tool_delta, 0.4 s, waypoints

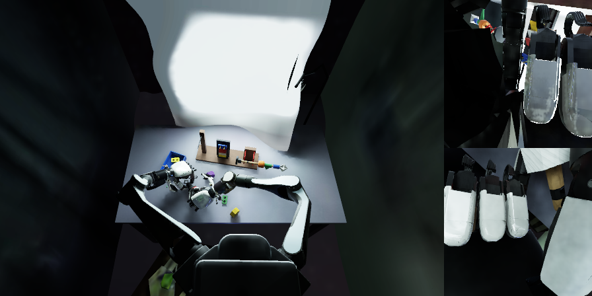R -128 1221 449, -13 98 15, 74 -1 68, 45, tips 42 111 74, 46 40 80, 22 79 11, 36 77 -2, 48 77 -19. L -173 1223 501, 47 77 -43, 70 -3 71, 24, tips 20 -98 80, 21 -47 81, 16 -73 18, 32 -72 8, 49 -71 -4. Camera 1248, 0 86 51, 100 0 0

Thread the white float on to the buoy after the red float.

R502501501499500500514t500503500i500497501 L500500500500500500486t500500500i500500500
